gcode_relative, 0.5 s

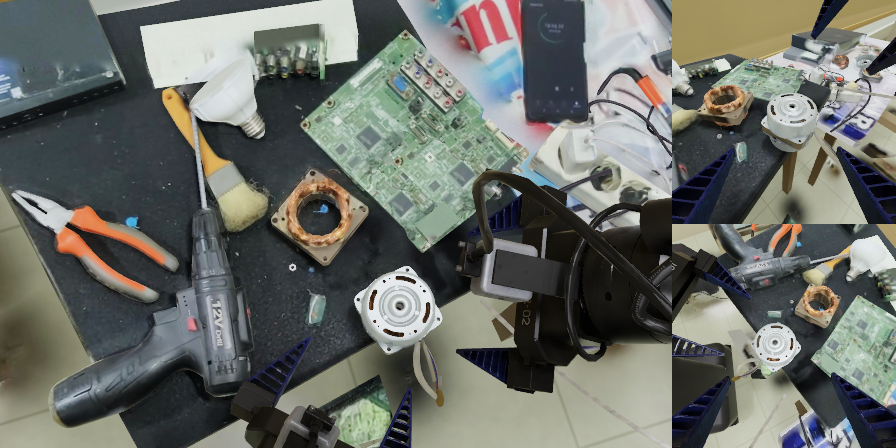R 314 -68 137, 12 64 -76, 98 -17 0, 103. L 256 37 71, 81 -48 -34, -50 -87 4, 103. Camera 185 59 1022, 22 -1 -98, -6 -100 0

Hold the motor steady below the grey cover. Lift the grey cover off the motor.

T1 G91 G1 X-3.5 Y3.9 Z-2.5 A-0.6 B0.0 C3.2 S103.4
T2 G91 G1 X-1.4 Y-6.2 Z-7.1 A-1.0 B-0.3 C-0.8 S103.4
